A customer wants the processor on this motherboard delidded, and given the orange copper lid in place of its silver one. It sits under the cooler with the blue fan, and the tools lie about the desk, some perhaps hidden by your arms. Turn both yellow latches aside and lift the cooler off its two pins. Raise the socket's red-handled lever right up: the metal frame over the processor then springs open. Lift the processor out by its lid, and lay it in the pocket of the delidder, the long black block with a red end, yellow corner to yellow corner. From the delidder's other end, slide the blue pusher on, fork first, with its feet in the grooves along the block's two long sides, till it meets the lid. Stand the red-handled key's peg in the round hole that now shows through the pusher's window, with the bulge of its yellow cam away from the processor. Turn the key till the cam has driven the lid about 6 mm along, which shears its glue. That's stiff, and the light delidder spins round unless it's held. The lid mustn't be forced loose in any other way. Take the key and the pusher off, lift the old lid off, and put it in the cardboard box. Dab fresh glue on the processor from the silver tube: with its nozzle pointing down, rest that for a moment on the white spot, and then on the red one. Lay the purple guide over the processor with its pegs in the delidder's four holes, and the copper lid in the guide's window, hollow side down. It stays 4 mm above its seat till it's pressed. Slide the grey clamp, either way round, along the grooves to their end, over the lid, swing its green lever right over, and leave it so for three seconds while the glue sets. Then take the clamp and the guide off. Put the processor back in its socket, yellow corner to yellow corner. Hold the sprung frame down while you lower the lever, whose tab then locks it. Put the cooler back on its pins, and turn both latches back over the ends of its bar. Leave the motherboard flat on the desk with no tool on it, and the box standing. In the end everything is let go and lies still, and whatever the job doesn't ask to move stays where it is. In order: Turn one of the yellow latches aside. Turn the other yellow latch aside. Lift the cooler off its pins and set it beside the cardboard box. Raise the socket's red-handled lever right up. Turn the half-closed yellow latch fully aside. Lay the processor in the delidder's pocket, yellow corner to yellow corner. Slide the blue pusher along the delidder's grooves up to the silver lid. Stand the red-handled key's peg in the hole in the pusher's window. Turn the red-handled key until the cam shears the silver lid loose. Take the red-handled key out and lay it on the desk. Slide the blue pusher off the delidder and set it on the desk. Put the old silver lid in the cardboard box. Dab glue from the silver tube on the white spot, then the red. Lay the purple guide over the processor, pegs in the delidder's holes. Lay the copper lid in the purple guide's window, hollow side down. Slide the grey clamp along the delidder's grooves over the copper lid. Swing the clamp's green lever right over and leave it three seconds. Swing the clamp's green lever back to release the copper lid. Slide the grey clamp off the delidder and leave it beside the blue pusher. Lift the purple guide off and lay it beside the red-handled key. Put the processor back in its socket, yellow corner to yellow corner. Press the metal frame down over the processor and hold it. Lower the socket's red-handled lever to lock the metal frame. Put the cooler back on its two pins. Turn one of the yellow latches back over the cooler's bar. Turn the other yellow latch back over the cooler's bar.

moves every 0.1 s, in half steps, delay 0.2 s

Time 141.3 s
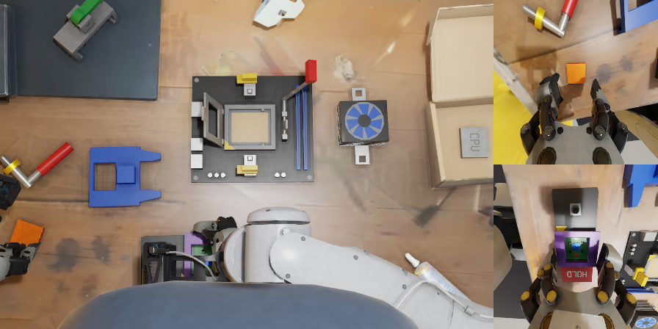C581 R483752254461592499498501600080e578696221 L412749261509595528595500469055e362630215

R499502496
R499502496
R499502496
R499502496
R499502496
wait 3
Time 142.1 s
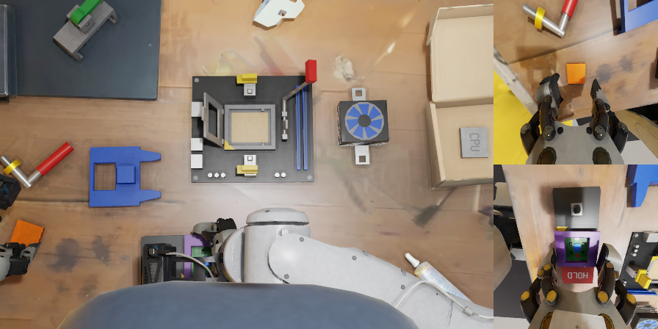C581 R483752254461592498498501600080e578696221 L412749261509595528595500469055e362630215

hold
R502508502500498502490
R502516502501498504490
R504514501
R504506499
R500504500
R500506500
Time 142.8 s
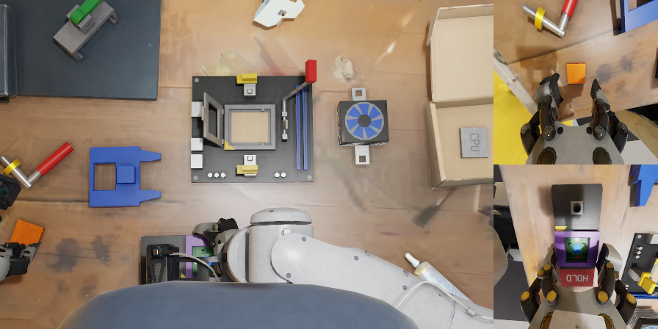C581 R483754254460591498497501600080e579696220 L412749261509595528595500469055e362630215

R500504500
Re495506491
R498500500500500500514e495506491
R498498500500500500513
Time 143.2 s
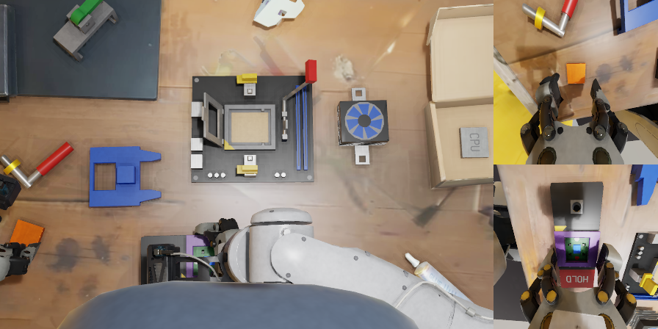C581 R483755254460592498497501600080e579696220 L412749261509595528595500469055e362630215

R500498500500500500510
hold
hold
hold
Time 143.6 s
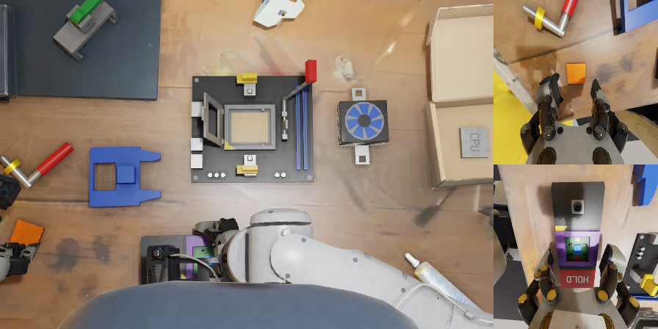C581 R483755253460592498496501600092e579697219 L412749261509595528595500469055e362630216

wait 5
R502482502 L501522504
R506464501 L499546508
R531446504501504508500 L496550503
R555438504502508514500 L498540500
R593454503504512516500 L500522500
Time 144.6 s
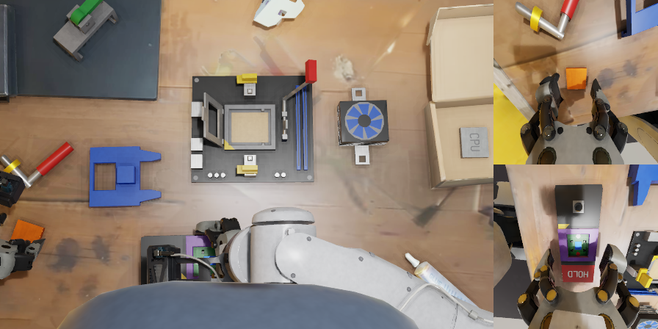C581 R485750253459591498497501600092e581695218 L413754262510595529595500469055e364630224

R615470500503514520500 L500508500
R631484496500514518508 L500500500502500500492
R637488497502514516508 L498500500502498500492
R636492493502514516505 L498500498500498500484
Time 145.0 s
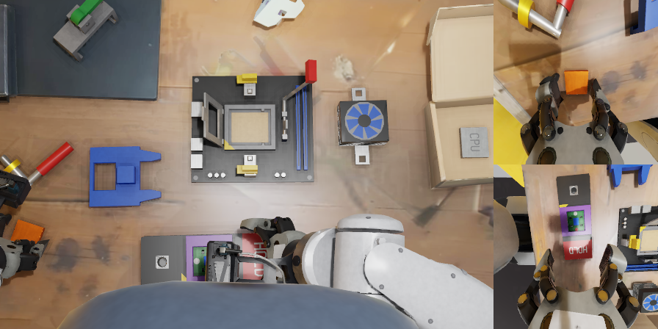C581 R501740254445583503505499600093e601685208 L413758262510595529595500469054e366632229

R638496493500514514500 L500500500500500500484
R638500491500514514500 L500500500500500500484
R638504493500516516500 L500500500500500500484
R608510491499512510500 L500500500500500500492
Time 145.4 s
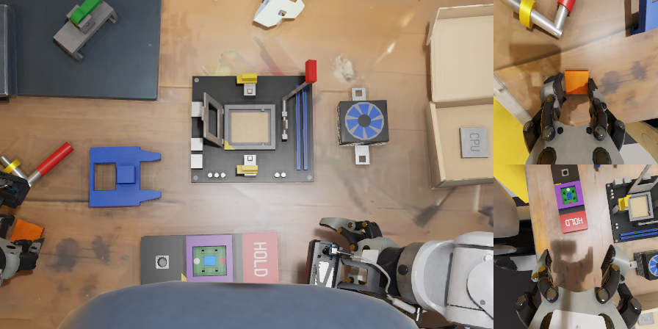C581 R525736254432572511516499599099e620660196 L413758262510595529595500469042e366632229

R576514493499508504500 L500500500500500500492
R533508493 L500500500500500500492
R516508496
R502502498
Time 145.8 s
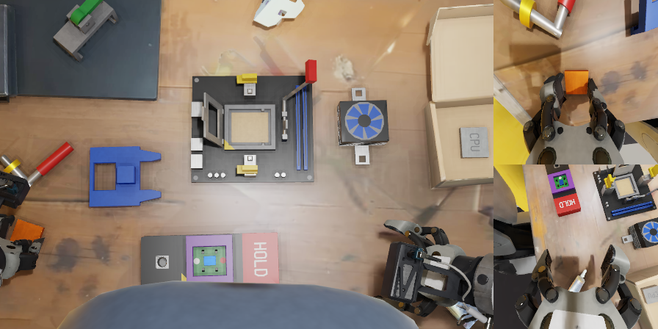C581 R543736253427566517523500597099e625641195 L413758262510595529595500469042e366632229

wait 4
L500490500
L500482500
L526464498500514500490
L550450495500528500490
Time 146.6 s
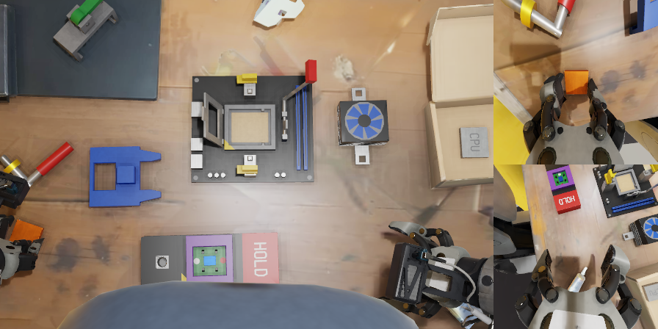C581 R544736253427566517523501597099e625640195 L413757262509595529595500469042e365631228

L592456493502546498490
L622470489502558498490
L637478483500562498490
L637482481500560500490
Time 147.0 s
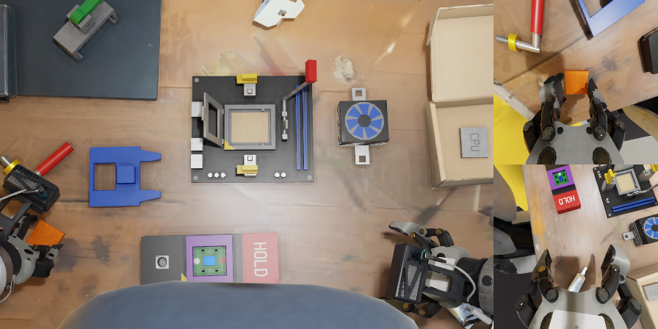C581 R544737253427566517523501597099e625640195 L426749260516595526584500446042e367629231

L637486481500560500490
L638488479498560498490
L637490481500560498490
L635490483502562500490e630498591
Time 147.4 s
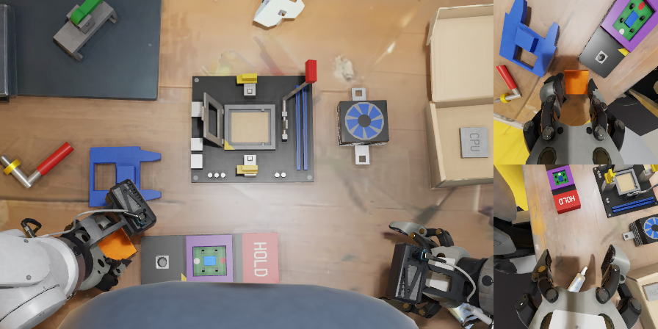C581 R544737253427566517523501597099e625640195 L453746257525595516553500415042e382630254

L623496485500560500490e629494573
L610498489502558500490
L561518500502532500490
L519536503502508500490
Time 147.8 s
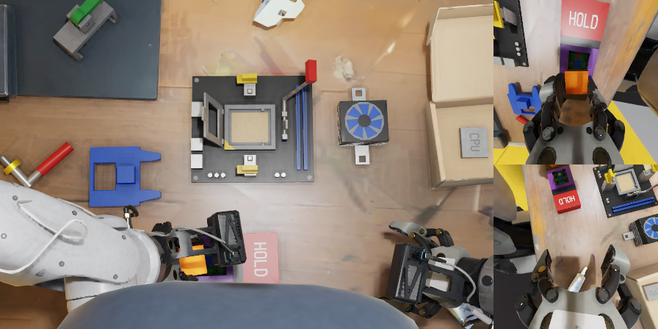C581 R544737253427566517523501597099e625640195 L479745253530595502512499401042e405630270

L498528500
L499510496
hold
hold
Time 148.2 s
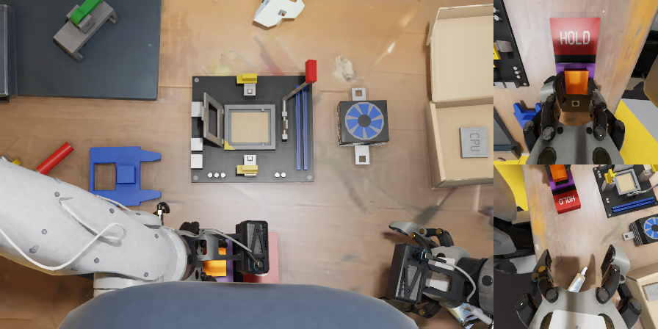C581 R544737253427566517523501597099e625640195 L484749253530595501503500400042e413633273

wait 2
L500504502
L498508502500500498490
L496512501
L494512501
L496508501
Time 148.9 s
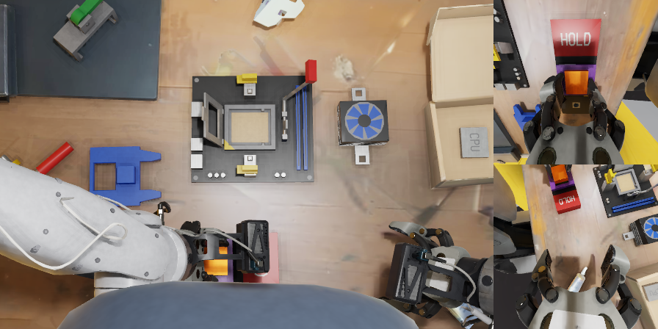C581 R544737253427566517523501597099e625640195 L484750253531595501503500400042e413634273

hold
L498504498
L498506498
L498506498
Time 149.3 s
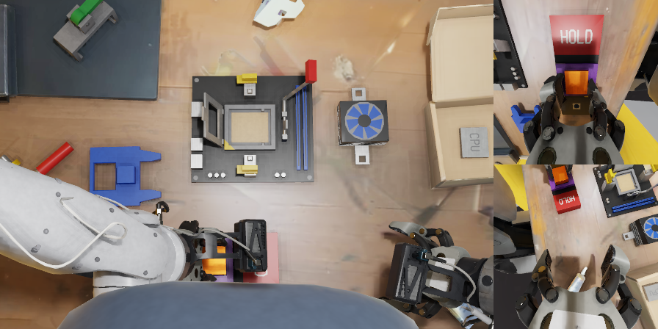C581 R544737253427566517523501597099e625640195 L484752253531595501503500400042e413635273

L500502498
L500500500500500498514
L500500500500500498512
L498502498500500500509
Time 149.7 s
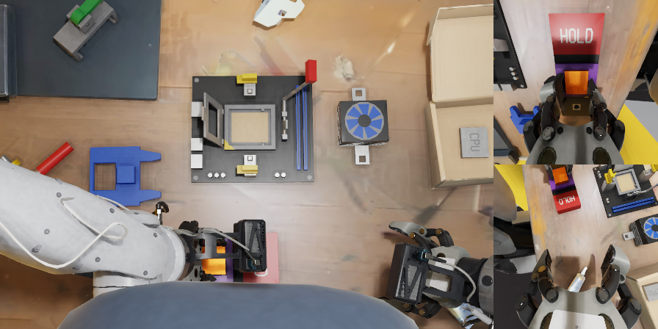C581 R544737253427566517523501597099e625640195 L484752253531595501503500400043e413635273

hold
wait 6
Re500498502
hold
hold
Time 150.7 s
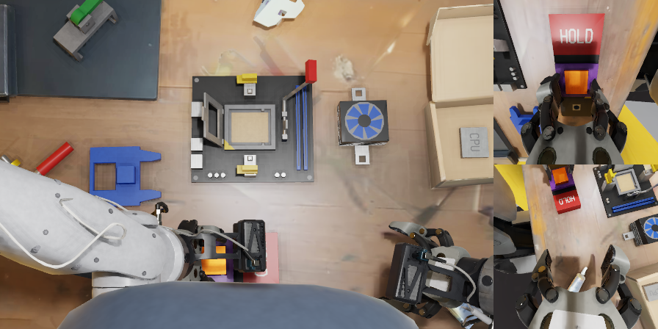C581 R544737253427566517523501597099e625640195 L484752253532595501503500400053e413635273

hold
hold
R504500499e500496500
R510500501500502498500e500492500
R520502501499502494500e502484502
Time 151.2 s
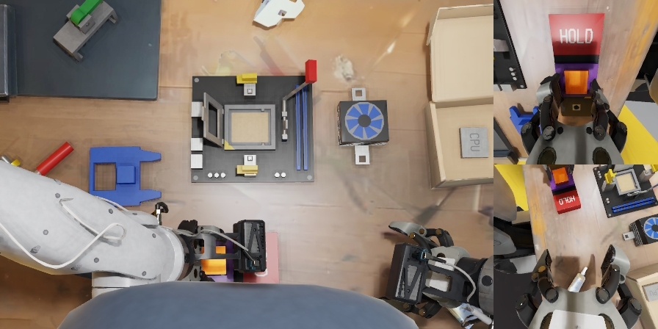C581 R544736253427566517523501597099e625640195 L484752253532595501503500400053e413635273

R527502502499504494500e503478504
R531502504501504492500e501472508
R533502504501502492500e502466516
R528502500499500492500e501464524
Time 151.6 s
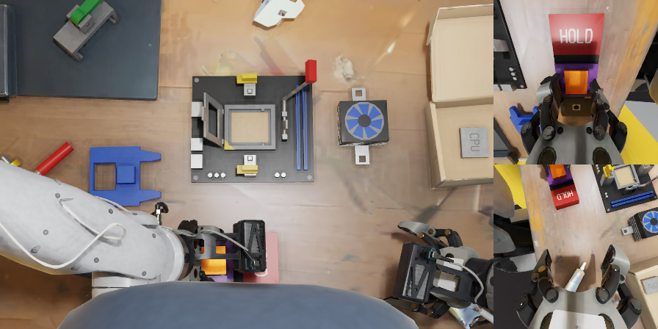C581 R548737253429568518525500597099e626637195 L484752253532595501503500400053e413635273

R524506497497498492500e498466531
R512504498499496492500e497470537
R500504500499492494500e496474545
R482502499500490498500e493482551
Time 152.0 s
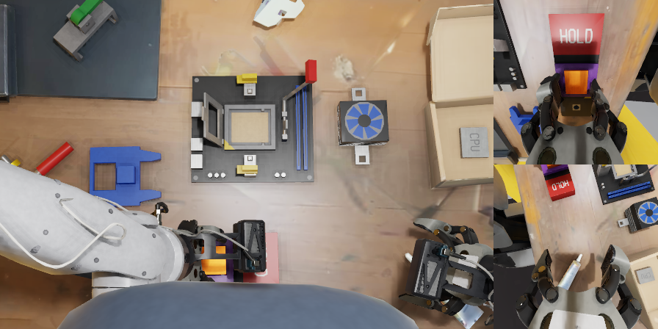C581 R553737254433572519525499597099e626631200 L484752253532595501503500400053e413635273

R470504500500490500500e492492556
R457504496499488504500e490500556
R447504493497486508500e489508554
R444504492497488508500e489514550
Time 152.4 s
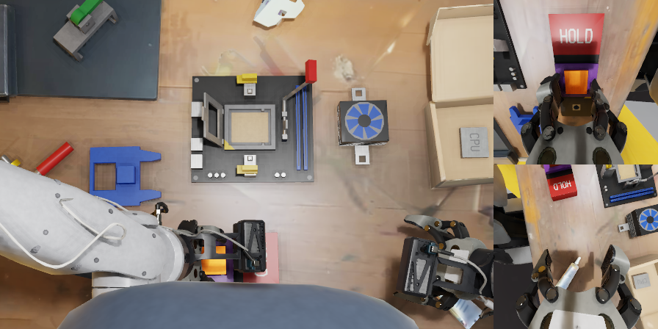C581 R549737255432572515519498598099e624627210 L484752253532595501503500400053e413635273

R444502492499490508500e488516542
R448500491499492508500e491516534
R458500492497494506500e491514525
R473500494499496504500e494510517
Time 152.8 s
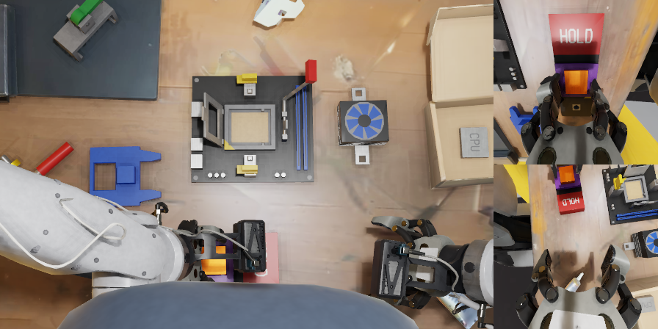C581 R538737254427568509512499599099e622629219 L484752253532595501503500400053e413635273

R490500497e497504506
hold
hold
hold
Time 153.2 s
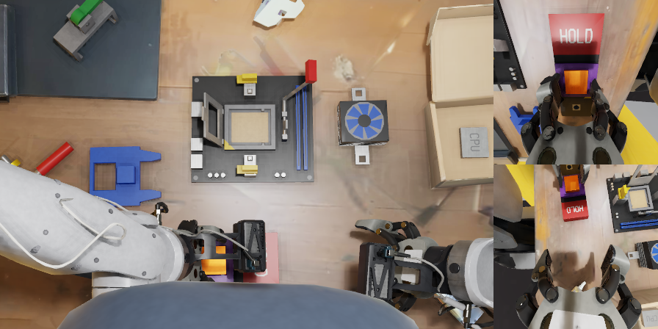C581 R534737253426566506509501600099e621631222 L484752253532595501503500400053e413635273

hold
R476502501500498502500 L496480501
R454504502500494502500 L494462499
R425514500498490502500 L482446529498492502500
R405526501499488504500 L469440553499484504500
R400542496499486504500 L456450593501476506500
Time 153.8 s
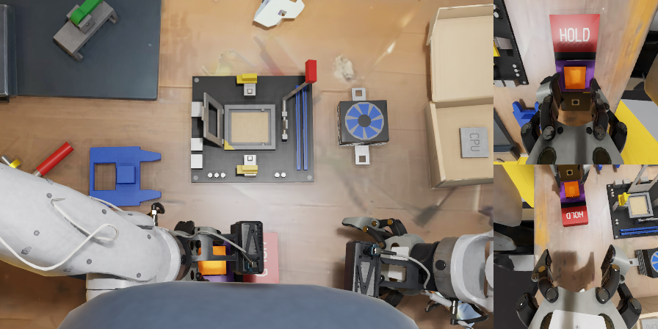C581 R528738254425566506508500600099e618633228 L482748253531595500504499400053e410631272

R404552493499486504500 L448464608497470506500
R430544494498490502500 L443472625499468508495
R457534494500492502500 L442474623499470508494
R481520497 L442476623499472508500
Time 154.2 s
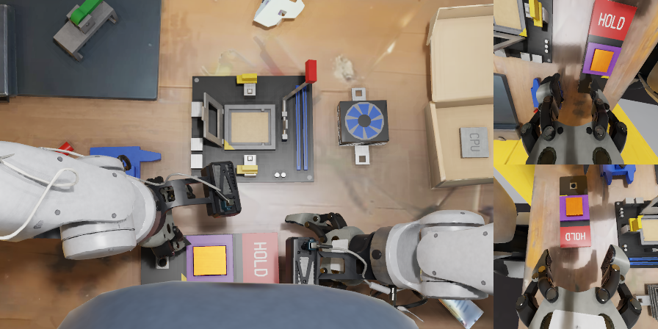C581 R510746255423564500500500600099e607641245 L472739270525597502521496402052e401622268

R494508499 L442478623499472506500
L442480623499472506500
L440484621499472508500e511492505
L442486621499472508500
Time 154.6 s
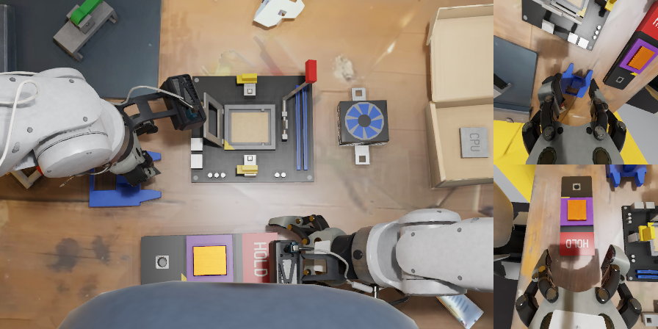C581 R506749254422563498497500600099e602645248 L460735293519598503541495409048e398619266

L440486619499472508500
L440490619499472508500
L442492619497470508500
L445494611497470508500
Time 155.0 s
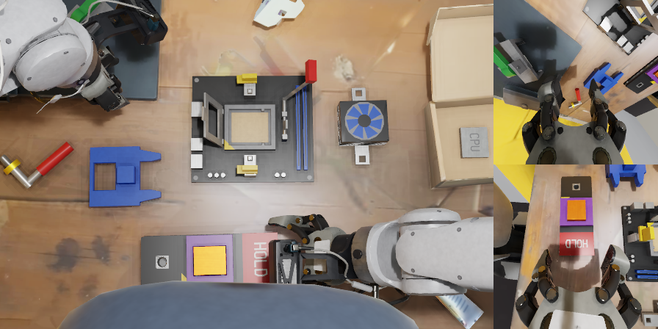C581 R506749255422563498497500600099e602645248 L448733317512599504558497419048e402620268

L448496606499470508500
L462498578499478506500
L475500554499484504500
L489500526500492502500
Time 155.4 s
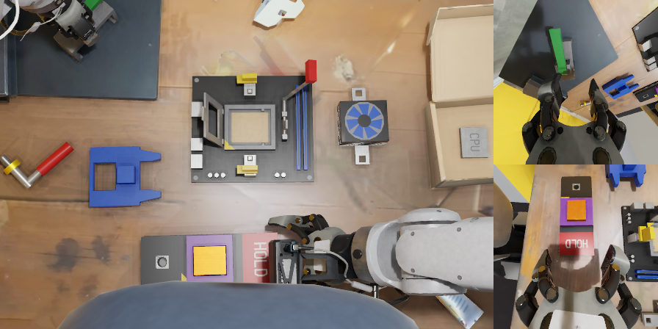C581 R506749255422563498497500600099e602645248 L437731338505600503574499432048e411627273

L499500508
hold
L499498504
L499498504
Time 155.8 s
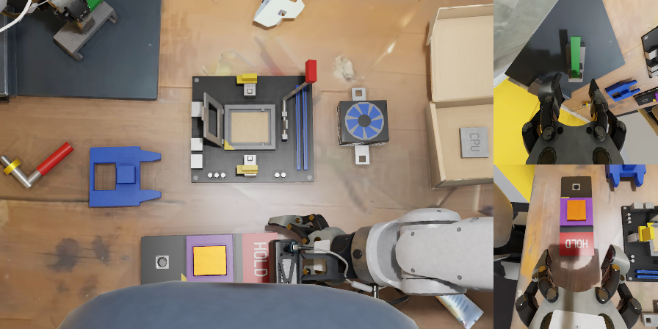C581 R506749255422563498497500600099e602645248 L435732343503600503577500436048e416632274

L499498504
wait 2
R492520497 L503524504500502498500
R485542496498500498500 L503552504500504498500
R485544494 L502556500
R483536496 L502544500
R490518497 L500522502
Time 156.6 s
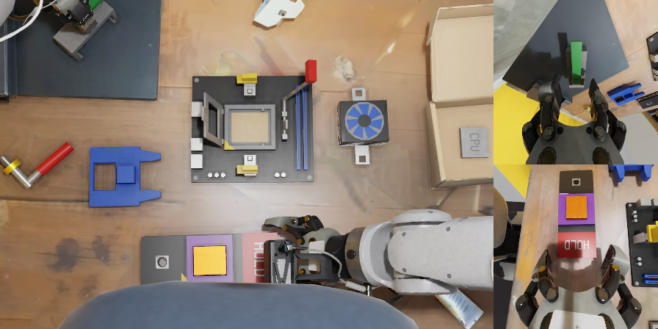C581 R504754254423563497497501600099e600648250 L435738344504600503576499435048e418637274

R496506499 L500508500
R500500502500500500460 L500498502502500500460
R500500500500500500460 L500498502502500500460
R500500500500500500460 L498498502500500500465
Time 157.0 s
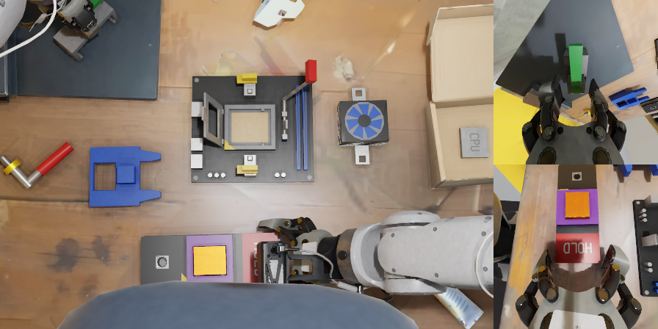C581 R502757254423564497497501600093e597651251 L435742343504600503576499435041e421641274

R500500500500500500460 L498498502500500500467
R500500500500500500460 L500500500500500500467
L502500500500500500467
hold
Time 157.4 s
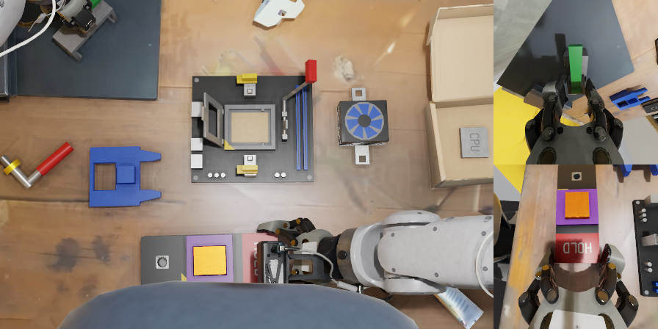C581 R502757254423564497497501600087e597651251 L435742344504600503576499435033e420641274

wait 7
L500490500
L500482500
L500452486500494500490
L502426469500486500490
L510424430500480498490
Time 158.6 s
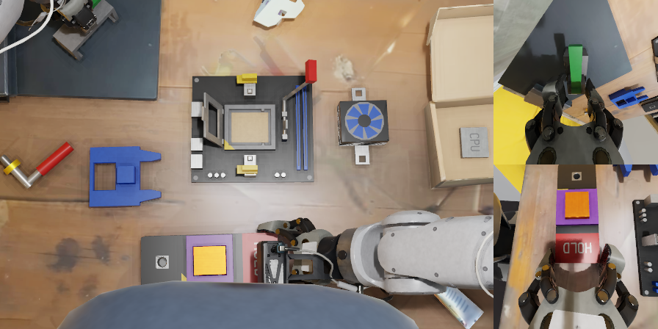C581 R502757254423564497497501600087e597651251 L435739343503600503577500436033e418637273

L518438397500478498490
L525456373498482498490
L525466371500482498490
L524480367499482496490
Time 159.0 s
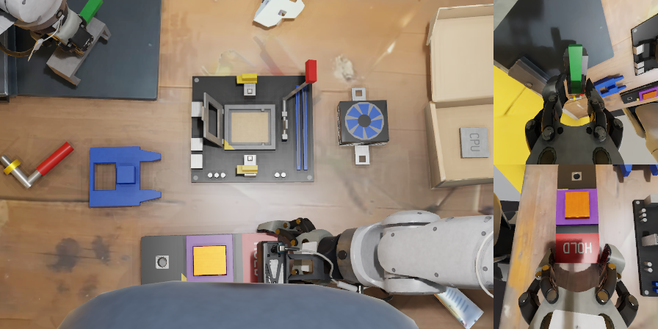C581 R502757254423564497497501600087e597651251 L437727327502600504586501449033e402620268

L524488367497484496490
L524496367498484498490
L524502369500484498490
L524512365497484496490
